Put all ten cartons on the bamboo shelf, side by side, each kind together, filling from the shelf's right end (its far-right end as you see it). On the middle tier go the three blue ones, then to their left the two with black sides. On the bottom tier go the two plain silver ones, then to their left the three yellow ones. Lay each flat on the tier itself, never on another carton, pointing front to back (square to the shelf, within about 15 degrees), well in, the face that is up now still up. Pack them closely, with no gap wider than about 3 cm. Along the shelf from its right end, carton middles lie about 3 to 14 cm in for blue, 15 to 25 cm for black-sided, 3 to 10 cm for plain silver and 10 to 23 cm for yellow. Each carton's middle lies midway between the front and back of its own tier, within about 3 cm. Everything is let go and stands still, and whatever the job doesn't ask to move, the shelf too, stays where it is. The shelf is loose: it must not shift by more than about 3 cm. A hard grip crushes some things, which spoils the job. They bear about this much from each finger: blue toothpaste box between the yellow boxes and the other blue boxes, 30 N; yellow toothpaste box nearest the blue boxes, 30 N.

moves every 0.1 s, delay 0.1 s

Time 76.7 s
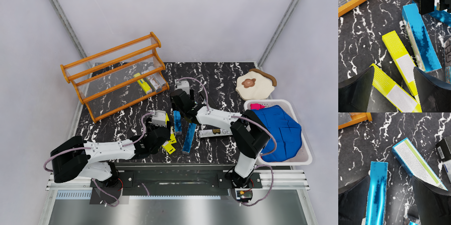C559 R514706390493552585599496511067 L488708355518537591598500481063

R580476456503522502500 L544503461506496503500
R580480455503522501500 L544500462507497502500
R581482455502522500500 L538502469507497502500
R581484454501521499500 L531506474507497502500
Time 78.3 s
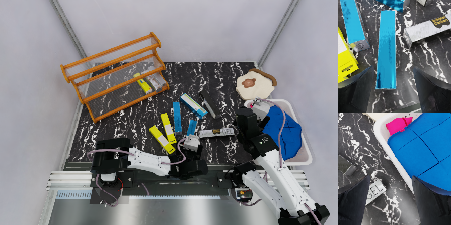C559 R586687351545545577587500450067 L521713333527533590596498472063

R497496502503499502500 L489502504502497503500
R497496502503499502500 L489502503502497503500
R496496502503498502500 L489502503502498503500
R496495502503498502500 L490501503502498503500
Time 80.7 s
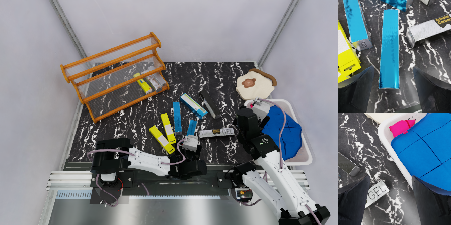C559 R586686352543544579587502451067 L519714333526533591596499473063

L495499502
L495499502
L497497502
L498497502
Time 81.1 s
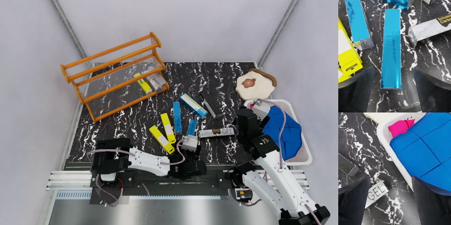C559 R586686352544543579587502451067 L518714334525533591596500473063

L498497501
L498497501
L498497501
L498497501
L498497501
L498497501
L499497501
L499497501
L500497501
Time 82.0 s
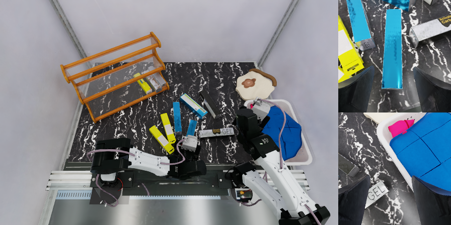C559 R586686352544543579587502451067 L518714334525532591596501473063

L500498501
L500509499500501499500
L500521497499502498500
L499530497
L502536497
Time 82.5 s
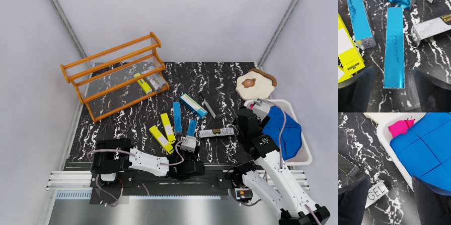C559 R586686352544543579587502451067 L517716334525532591596500473063

L504536498499502500500
L503533498
L503526498499502501500
L503521498499501501500
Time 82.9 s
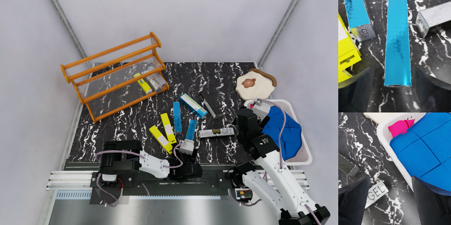C559 R586686352544543579587502451067 L515726334525532591596501473063

L503516498
L502512498
L505506499499501500491
L507503499499500498491
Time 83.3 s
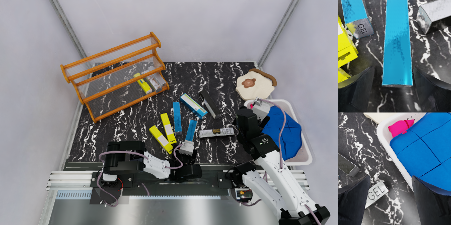C559 R586686352544543579587502451067 L516728334525532591596501473062

L507503499499500499482
L507504499499500499482
L505489499500499499482
L504475500501498499482
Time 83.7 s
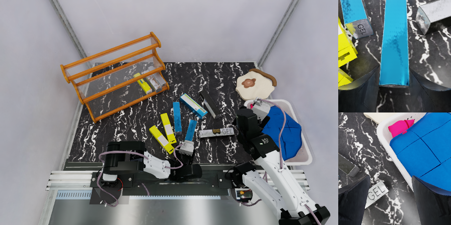C559 R586686352544543579587502451067 L516728334525532591596501473040

L501464499502498499482
L500454499502498499482
L498443504502495497491
L496439510503493496491
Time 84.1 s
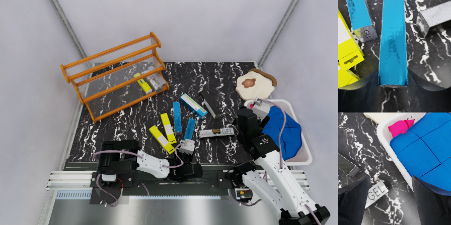C559 R586686352544543579587502451067 L515722333525533591596504473037

L489442529503486497491
L481447545504480498490
L473453564504473500490
L468457571504470502490
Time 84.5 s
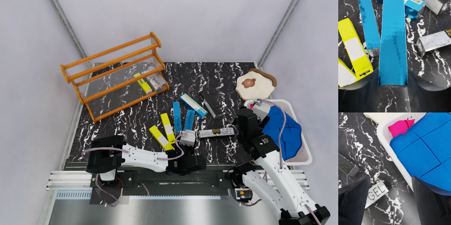C559 R586686352544543579587502451067 L514707340516532593598501482037

L467456570503470503490
L467457567503470504490
L467461563502471505490
L465462560502472506490
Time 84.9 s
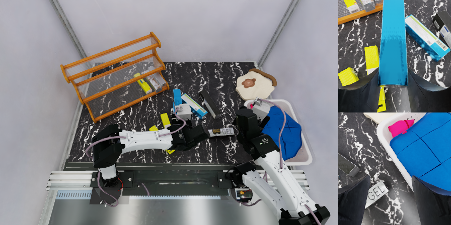C559 R586686352544543579587502451067 L506693362489531594599500512037

L467463554502474506490
L469462549503476506490
L475468542503480505490
L480473537503484504490
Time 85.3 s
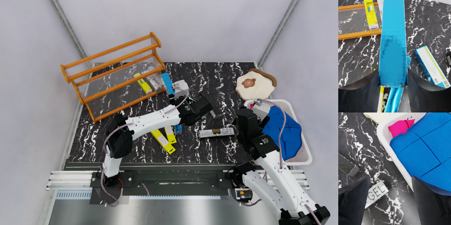C559 R586686352544543579587502451067 L500682380466531589593499536037

L483483530503488504490
L486490526504492503490
L492501513501496503490
L499509504499499502490
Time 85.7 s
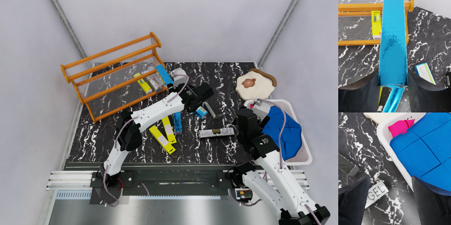C559 R586686352544543579587502451067 L498677389457531585589498546037

L502509501
L502509501
L502508501
L502508501
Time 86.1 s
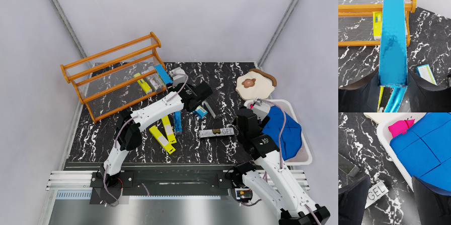C559 R586686352544543579587502451067 L497678390456531584589499546037

L502507501
L502507501
L501507501
L501507501
L501507502
L502506502
L502506502
L502506501
L502506501
L502506501
L498502511
L495497520501500501490
L490498535501501500490
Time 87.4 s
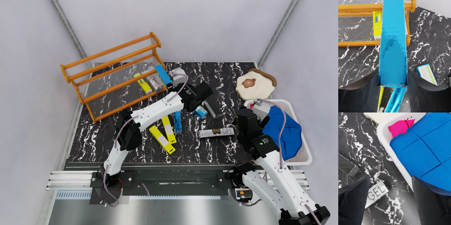C559 R586686352544543579587502451067 L497678390456531585589499546037

L485498546502501499490
L481496555502502498490
L481488559504503495490
L484480563506504493490
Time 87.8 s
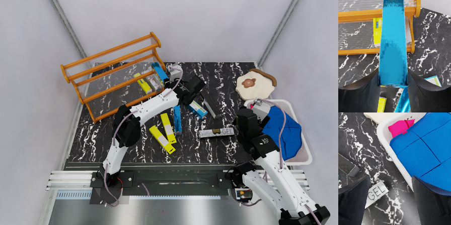C559 R586686352544543579587502451067 L491684403454531583588505547037

L485476565507504493490
L485476567507504493490
L485481568507504494490
L489491564506504494490
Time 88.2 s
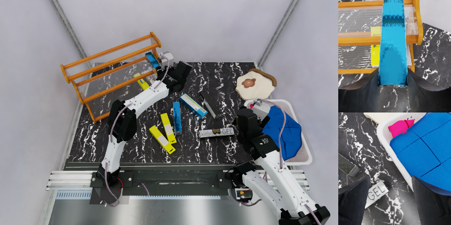C559 R586686352544543579587502451067 L482681420454530584588501548037

L492503556504504495490
L499508544502504495490
L504508535502504495490
L507507525503504495490
